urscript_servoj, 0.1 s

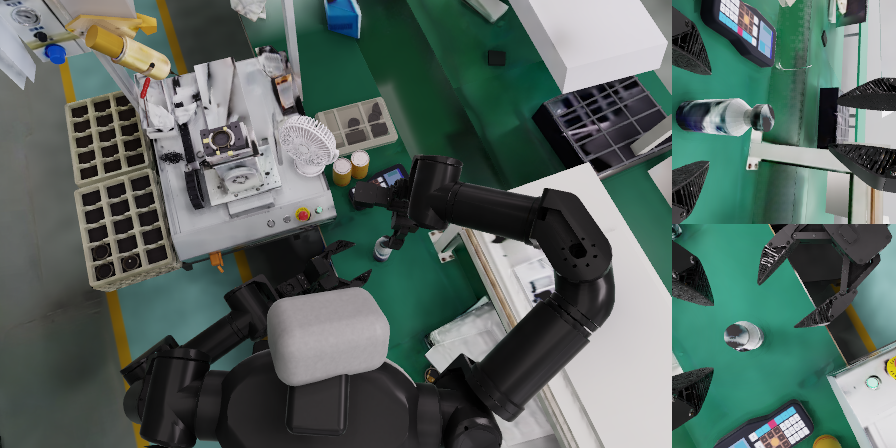R joints 53 -144 -52 -115 -76 53 29, 408 -149 226, 0 9 -100, 100 -10 0, 59. L joints 0 32 -44 -119 18 23 -5, 366 -83 116, 53 -77 -35, -82 -57 0, 79. Camera 51 -18 1293, 33 1 -95, 6 -100 1
servoj([0.9239, -2.5179, -0.9075, -2.0003, -1.3336, 0.9319, 0.5079]) # right
rq_move(93) # right
servoj([-0.0068, 0.5632, -0.7596, -2.0701, 0.3213, 0.3981, -0.0817]) # left
rq_move(36) # left

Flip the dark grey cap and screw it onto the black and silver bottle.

servoj([0.9138, -2.5156, -0.9085, -2.0053, -1.3332, 0.9331, 0.5171]) # right
rq_move(91) # right
servoj([0.0026, 0.5718, -0.7555, -2.0812, 0.3226, 0.4002, -0.0768]) # left
rq_move(34) # left
